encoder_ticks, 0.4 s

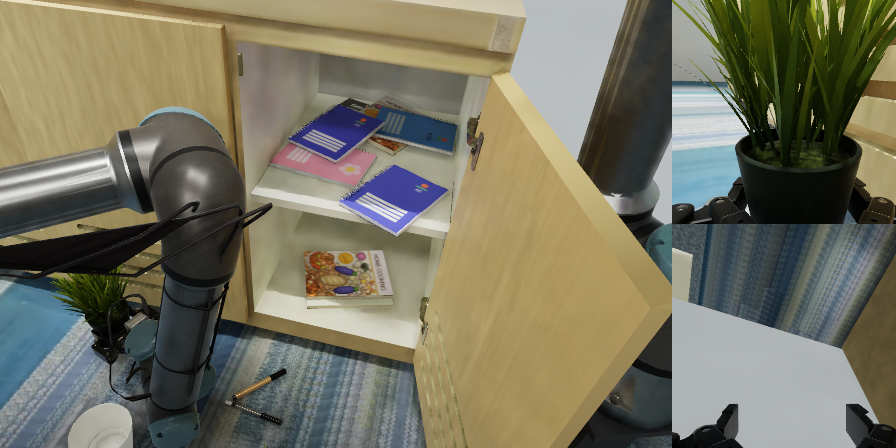R joints 15 -99 91 -91 -64 -71, 364 -852 870, 47 -2 -88, 2 100 -1, 88. L joints 18 -4 109 -126 -30 16, 420 371 122, 67 72 -18, 74 -67 4, 80. Camera -326 -4 1006, 77 -13 -63, -11 -99 6
2223,920,3081,1010,1323,1240,88,2258,2001,3287,611,1702,2235,80

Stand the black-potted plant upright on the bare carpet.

2223,920,3081,1010,1323,1240,88,2294,2090,3195,635,1704,2247,39
